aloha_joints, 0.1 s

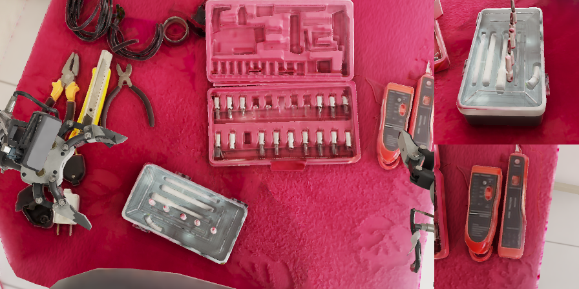R joints -90 -80 92 -127 -77 -4 64, 450 -230 163, 80 15 -59, 18 -98 0, 121. L joints 14 -29 36 -84 69 -26 67, 269 181 114, -6 -99 -14, -100 7 -4, 111. Camera 197 8 956, 19 6 -98, 29 -96 0
[0.240, -0.503, 0.629, -1.461, 1.211, -0.447, 1.171, 0.92, -1.572, -1.392, 1.598, -2.223, -1.341, -0.071, 1.116, 1.00]

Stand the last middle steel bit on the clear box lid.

[0.205, -0.461, 0.631, -1.498, 1.224, -0.476, 1.168, 1.00, -1.572, -1.392, 1.598, -2.223, -1.341, -0.071, 1.116, 1.00]
